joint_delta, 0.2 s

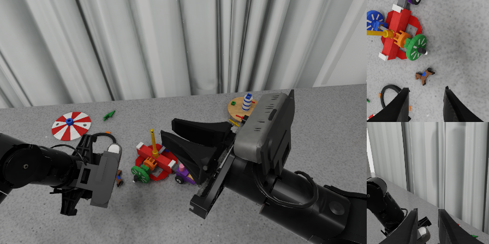R joints 52 58 -73 1 18 0, 207 -42 399, 60 80 2, 80 -60 -5, 19. L joints -30 82 -86 -5 70 79, 292 111 171, 37 -31 -88, -85 28 -46, 31. Camera 2 -30 654, 66 -7 -75, -10 -99 0

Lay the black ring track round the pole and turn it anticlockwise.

R500500500500500500501 L650515516322480490500
